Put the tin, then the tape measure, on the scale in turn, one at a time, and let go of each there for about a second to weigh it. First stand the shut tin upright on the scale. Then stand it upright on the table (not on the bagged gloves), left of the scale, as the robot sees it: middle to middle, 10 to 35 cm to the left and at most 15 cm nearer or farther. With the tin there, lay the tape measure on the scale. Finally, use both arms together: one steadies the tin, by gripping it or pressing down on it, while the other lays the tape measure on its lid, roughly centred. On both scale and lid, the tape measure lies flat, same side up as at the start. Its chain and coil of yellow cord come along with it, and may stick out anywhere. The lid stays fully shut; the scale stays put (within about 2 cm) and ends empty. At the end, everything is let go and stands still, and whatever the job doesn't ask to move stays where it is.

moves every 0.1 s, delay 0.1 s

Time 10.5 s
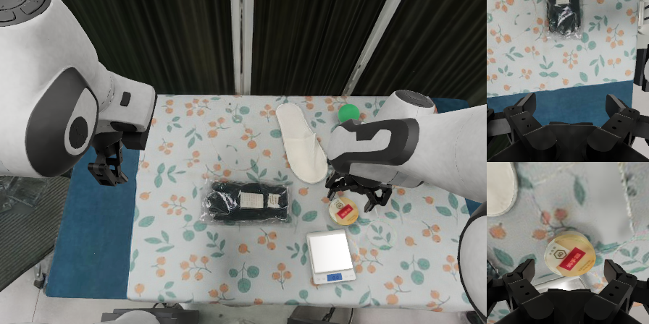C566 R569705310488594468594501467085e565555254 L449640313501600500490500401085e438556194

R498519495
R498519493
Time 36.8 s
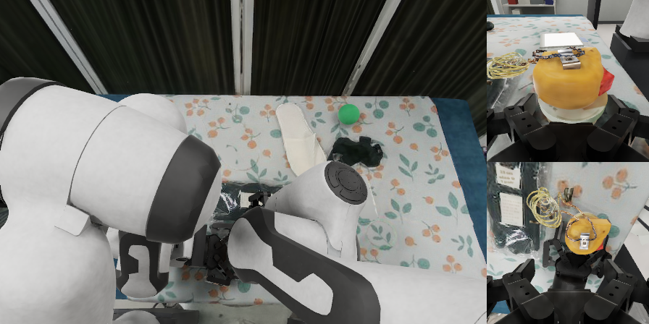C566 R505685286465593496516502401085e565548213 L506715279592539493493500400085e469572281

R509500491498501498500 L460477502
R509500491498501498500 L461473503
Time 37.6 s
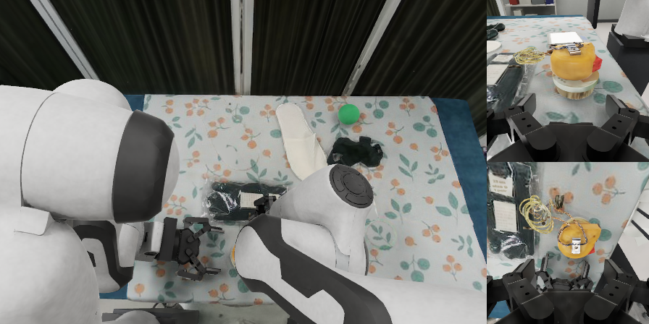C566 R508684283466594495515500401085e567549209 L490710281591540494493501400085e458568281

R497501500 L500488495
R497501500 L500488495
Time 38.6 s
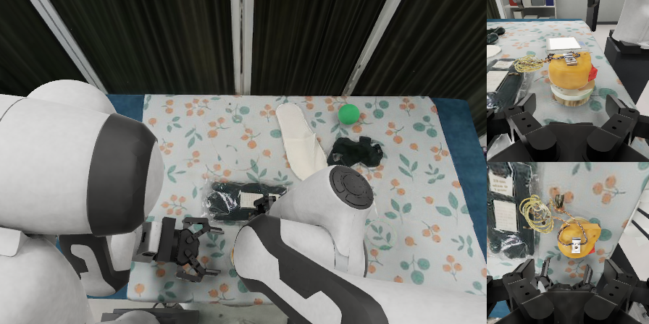C566 R508684283466594495515501401085e566549208 L490706280592539493493500400085e456564277

L500503499
L500503500
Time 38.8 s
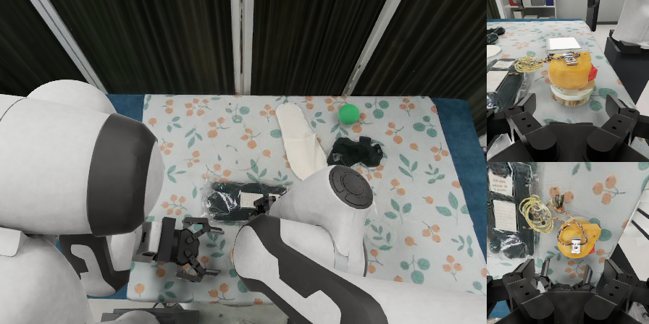C566 R508684283466594495515501401085e566549208 L490706280592539493493500400085e456564277

L500503500
L500503500
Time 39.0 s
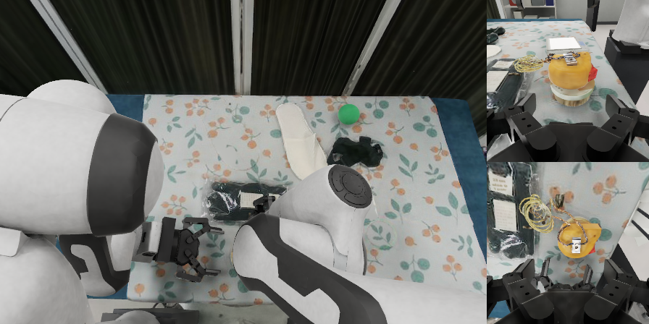C566 R508685283466594495516500401085e566549209 L490706280592539493493500400085e456564277

L500503500
L500503500
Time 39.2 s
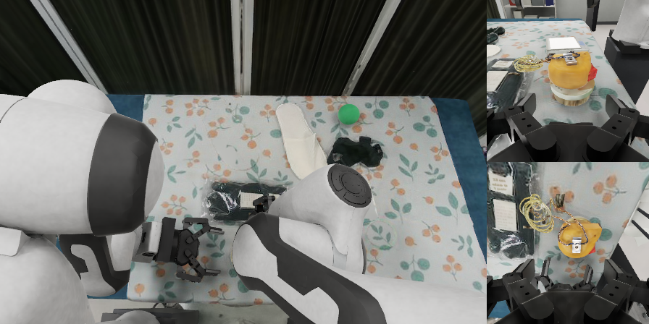C566 R508685283466594495516500401085e566549209 L490706280592540493493500400085e456564277

L500502500
hold
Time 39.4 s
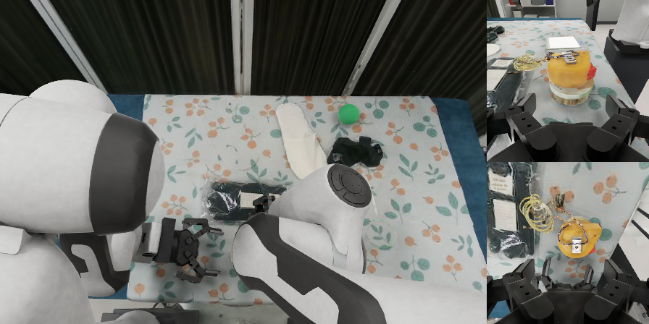C566 R508685283466594495516500401085e566549209 L490707280592540493493499400085e456564277

hold
hold
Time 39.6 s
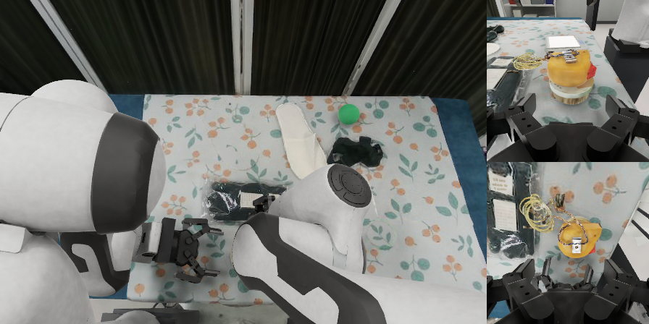C566 R508685283466594495516500401085e566549209 L490707280591540493493499400085e456565278

hold
hold
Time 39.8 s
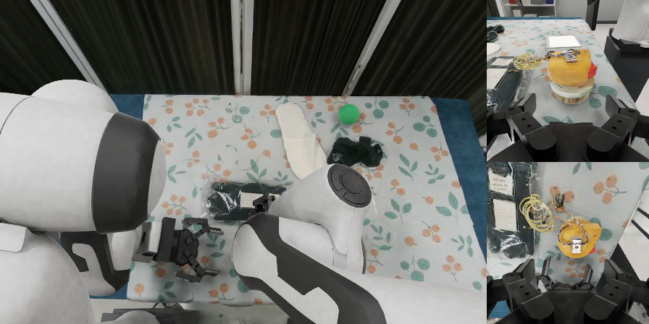C566 R508685283466594495516500401085e566549209 L490707280591540493493499400085e456565278

hold
hold
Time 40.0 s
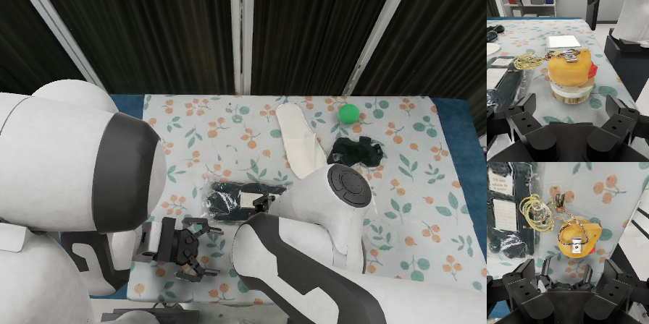C566 R508685283466594495516500401085e566549209 L490707280591540493493499400085e456565278

hold
hold
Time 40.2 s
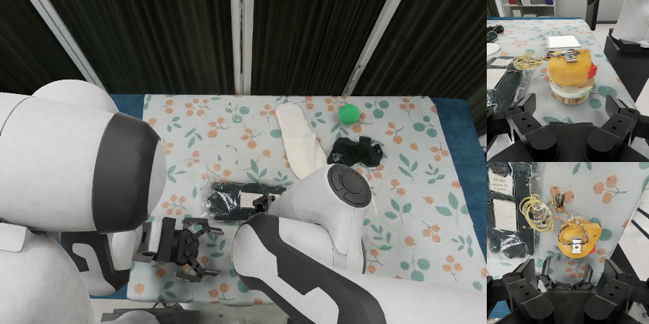C566 R508685283466594495516500401085e566549209 L490707280591540493492499400085e456565278

hold
hold
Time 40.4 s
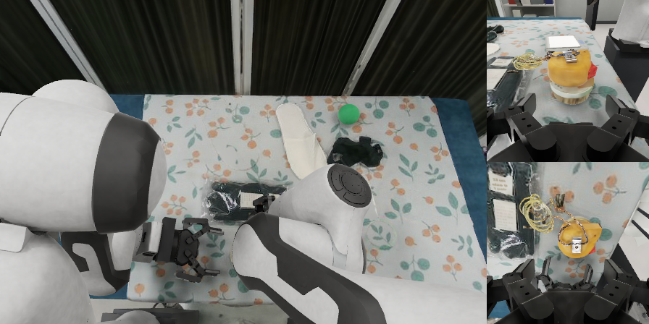C566 R508685283466594495516500401085e566549209 L490707280591540493492499400085e456565278

hold
hold
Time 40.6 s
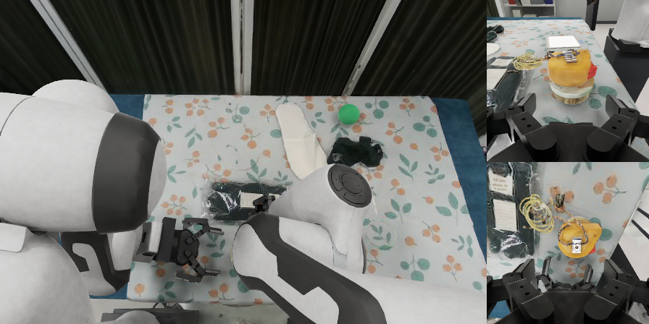C566 R508685284466594495515500401085e566549209 L490707280591540493492499400085e456565278

hold
hold
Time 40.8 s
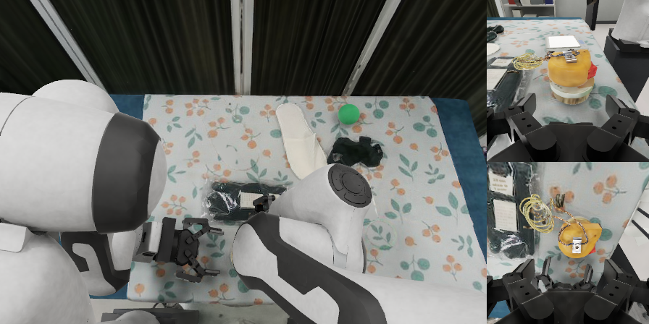C566 R508685284466594495515500401085e566549209 L490707280591540493492499400085e456565278

done
